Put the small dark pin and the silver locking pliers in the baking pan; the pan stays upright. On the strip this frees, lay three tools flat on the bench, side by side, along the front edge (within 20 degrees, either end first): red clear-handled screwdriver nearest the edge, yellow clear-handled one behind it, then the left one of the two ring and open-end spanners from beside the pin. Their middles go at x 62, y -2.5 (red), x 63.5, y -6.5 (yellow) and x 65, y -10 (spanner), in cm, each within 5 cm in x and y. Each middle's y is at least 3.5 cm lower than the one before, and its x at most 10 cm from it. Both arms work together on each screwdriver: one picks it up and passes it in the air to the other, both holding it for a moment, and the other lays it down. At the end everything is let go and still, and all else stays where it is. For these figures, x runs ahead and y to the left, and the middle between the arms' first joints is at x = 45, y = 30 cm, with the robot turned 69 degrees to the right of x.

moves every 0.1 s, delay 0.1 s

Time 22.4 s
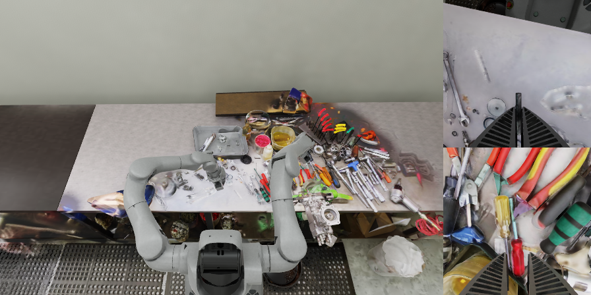C558 R597840444495595530429518432029e563709360 L494842403516598511407519468007e415710359

L504496523501482491494
L505495524502482491494
L505495524502482491494
L505496523502482491494
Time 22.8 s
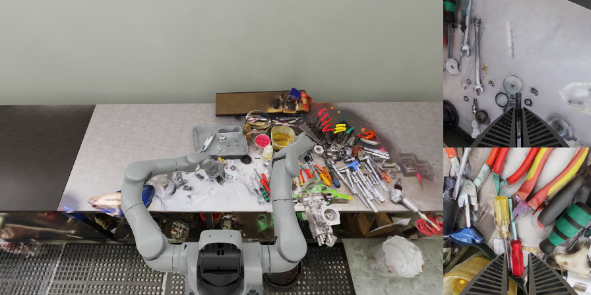C558 R597840444495595530429518432029e563709360 L495840413524595519422531446007e410714358

Re506498499 L504496523502482491494
Re507498498 L504496523501482491494
R502498501 L504496524501482491494
L504497524502482492494e495520498
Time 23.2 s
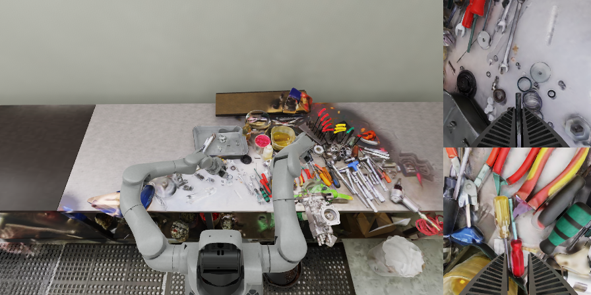C558 R597840444495595530429518432029e565708359 L498838424531591529443542429007e407718357

L504498523502482492494e496522498
L503502519501482491494
R499506501500499499500 L503500520501482491494
R500511503499498499500 L504499522501482492494
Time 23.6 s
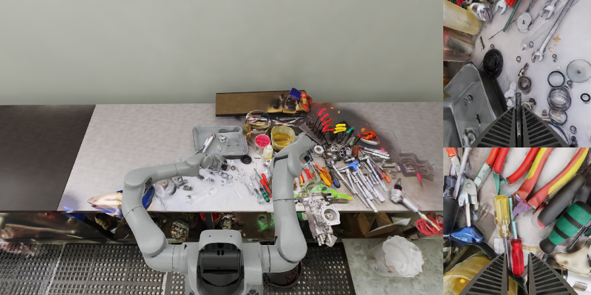C558 R597840444496595530430518431029e565709359 L499836435533585541469550419007e406726357

R499515502499497499500 L505500523501483492494
R500516501 L506500523501484492494
R500515502500498499500 L504505526501488494494
R501513501 L503510530500492496494
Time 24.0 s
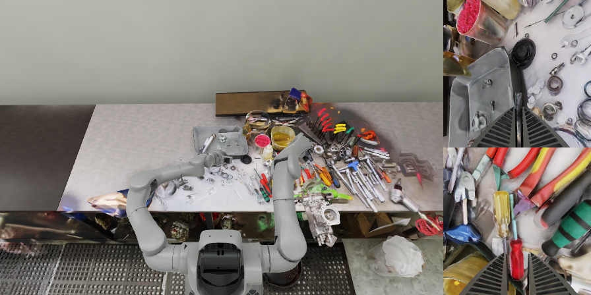C558 R596845446496595530432519429029e566714360 L500835448530580552497555417007e410733358

R501510500 L504508524500495497494
R501509501 L506507524
R502509501 L506510528
R501509501 L504510531
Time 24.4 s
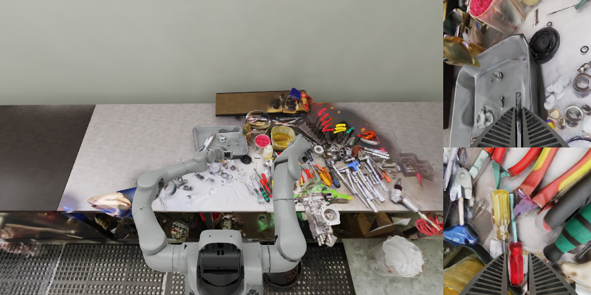C558 R596848447496595530433519428029e567717360 L500839460530579553503555417007e417736360

R501507500 L505508520e519509503
R500506500 L505511512e515511501
R500506500 L505516508
R500505500 L504515507
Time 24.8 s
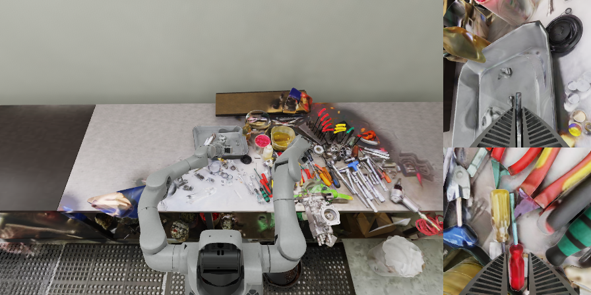C558 R597850448496595530433520428029e568719360 L500843467529579554502555417007e424739361

R500505499 L505511506
R500504499 L504509504
R500504499 L504507503
R500503500 L503506502
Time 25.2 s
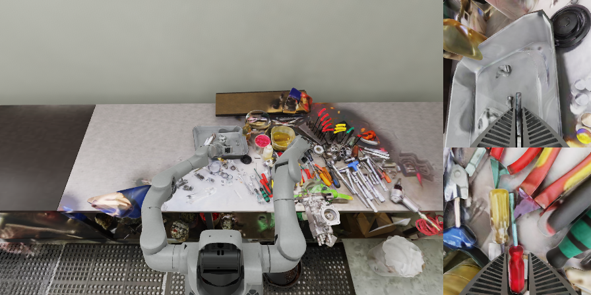C558 R597851448496595530433520428029e568721360 L501847470530579554503555417007e429741361

R500503500 L503505501
R500503499 L503505501
R500503499 L503505501
R500503499 L503505501
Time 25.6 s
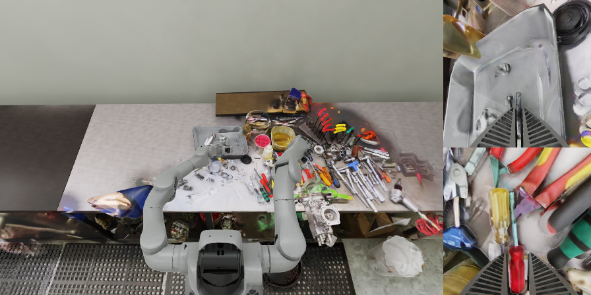C558 R597852448496595530433520428029e569722360 L501849471530579554503555417007e432742361

R500502499 L503504501
R500502499 L503502500
R500502499 L503500499
L503500498
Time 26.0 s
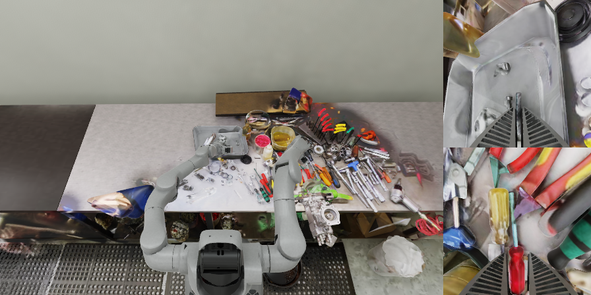C558 R597852448496595530433520429029e569722360 L501850472530579553503555417007e434743361

L502500498
L502500499
hold
hold
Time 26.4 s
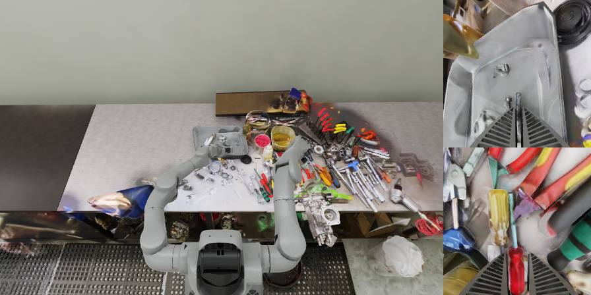C558 R597852448496595530433519429029e569722360 L501850472530579553502555417007e434743361

hold
hold
R499500500500499500471 L501500499500500500514
R499500500500499500471 L501500499500500500512
R500500500500500500480 L499500500500500500509
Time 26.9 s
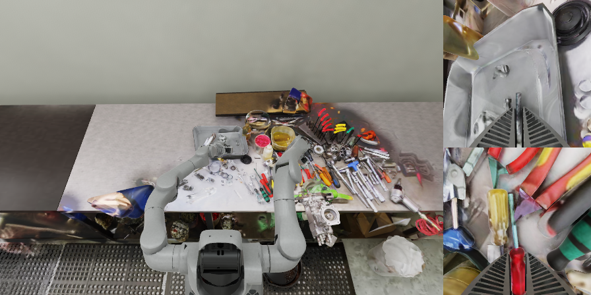C558 R597852448496595530433519429021e569722360 L502850472531579553502555417012e434743361

R500500500500500500480 L498501500
R500500500500500500480 L498501500
L498501500
hold
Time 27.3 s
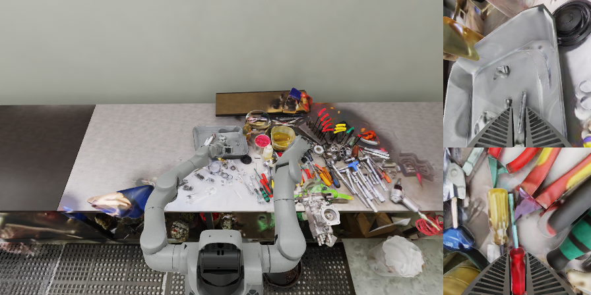C558 R597852448496595530433519429021e569721360 L502850472531579553502555417016e433742361

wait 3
R498479491 L496484495
R497458483 L494468491
R495443485 L492460490499499499500
R495441485 L492459490498499499500
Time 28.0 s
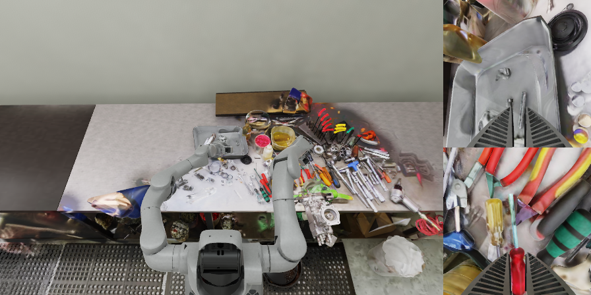C558 R596844442496596528432518429021e564710359 L501844468531580552501554416016e427739361

R496444482501498499490 L497462485496499498500
R496446482 L501464482494499497500
R488456484502495500490 L505468477491499496529
R480464486502491501490 L507469474490499495529e486489497
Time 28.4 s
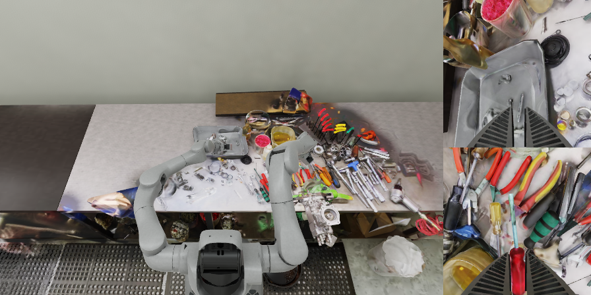C558 R593825433495596528434518427021e557690355 L501831459533583545503546411023e418732361

R473478490502488501490 L508472475491499495515e487492497
R467487493502487502490 L506480475491499496500
R472493496501489502490e504487492 L505483482493500497500
R473495497501489501490e507488492 L505480485494500497500
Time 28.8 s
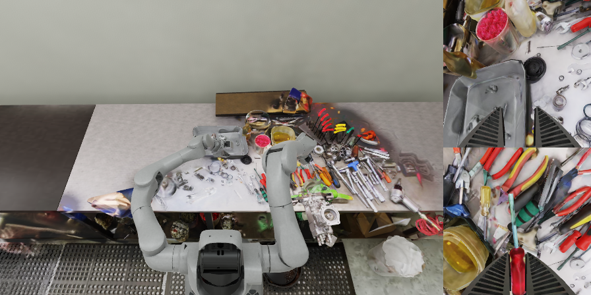C558 R582818428488595528446517418021e553681351 L504822448538586533506533406044e414728360

R471494497502488502490 L506479481492499496500
R472495496502489502490 L506480483493499496500
R470496496502488502490 L506481483493499497500
R466497495502486502490e502494496 L507480479492499496500
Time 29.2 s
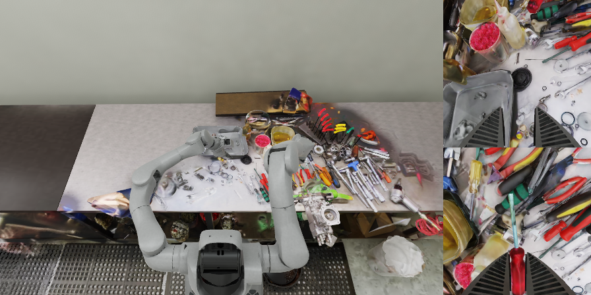C558 R571817425481594527459517410021e554678349 L507816440542588523508522403044e412724359

R470497496501488501490e505494496 L507480482494500496500
R472495497502489502490 L505481482494500497500
R469496496502487502490 L506479479492499497500
R470497495501488502490 L506481483493499497500
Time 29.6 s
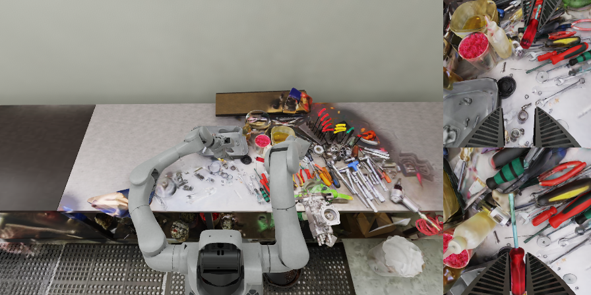C558 R558817423474593524476518404021e554677348 L509809431546588513509510401044e411722359

R469497495501488502490 L507482483493500497500
R469497495502487502490e504498498 L508483482493500496500
R471497497502488501490e506498498 L508484485494499497500e498501499
R486495502502494501490 L504491491497499498500
